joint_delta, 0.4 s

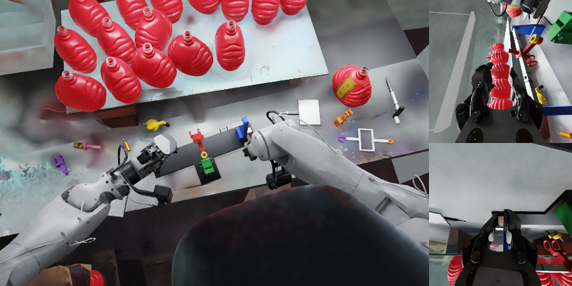R joints -49 -58 38 -91 133 -38 -75, 435 -164 42, 22 3 -97, -12 99 0, 12. L joints 22 -45 15 -79 105 37 26, 460 70 192, 39 -92 -6, -8 3 -100, 31. Camera 163 35 1042, 31 -8 -95, -26 -97 0

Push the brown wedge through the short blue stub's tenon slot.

R520484497532503512503488 L500500500500500500500501
